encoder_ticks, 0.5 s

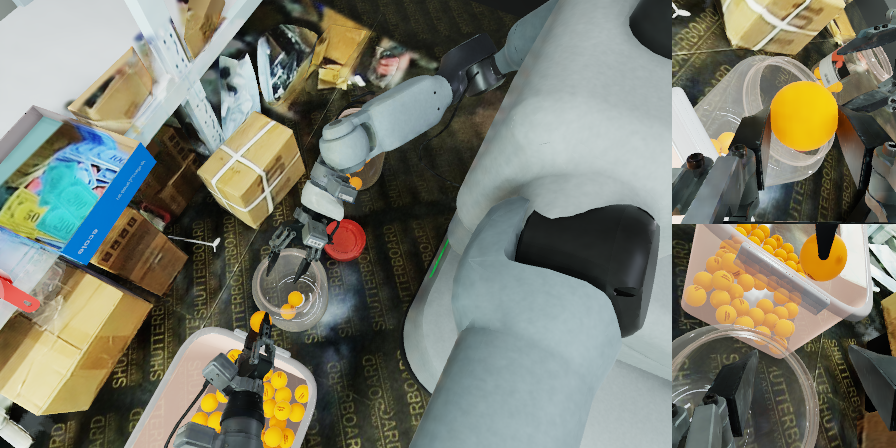R joints -35 73 -37 96 -19 -6 -40, 314 256 279, 3 85 -53, 76 33 57, 61. L joints 98 5 -1 -88 -103 -11 58, 298 356 288, 45 -78 -44, -39 -62 68, 37. Camera 114 382 1009, 20 -36 -91, -87 -49 0
1654,2874,1632,3140,1835,1979,1593,61,3167,2106,2041,1049,878,1920,2703,37

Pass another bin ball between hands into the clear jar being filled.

1654,2874,1632,3140,1835,1979,1593,62,3128,1993,1973,927,999,2000,2528,32
